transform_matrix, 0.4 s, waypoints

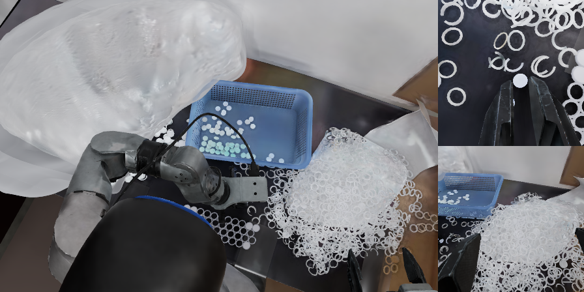R 163 -284 180, 89 35 -28, 36 -93 -1, 82. L 201 -47 18, 18 -47 -86, -93 -37 1, 11. Camera 62 -41 753, 31 11 -94, 35 -94 0
right matrix: 0.267 0.363 0.893 0.163 0.091 -0.932 0.352 -0.284 0.959 -0.013 -0.282 0.180; gripper: 0.082
left matrix: 0.320 -0.931 0.177 0.201 -0.802 -0.366 -0.472 -0.047 0.504 0.009 -0.864 0.018; gripper: 0.011

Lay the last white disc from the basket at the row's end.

right matrix: 0.265 0.365 0.892 0.163 0.091 -0.931 0.354 -0.284 0.960 -0.013 -0.280 0.180
left matrix: 0.319 -0.932 0.175 0.200 -0.806 -0.364 -0.466 -0.047 0.498 0.007 -0.867 0.016; gripper: 0.000
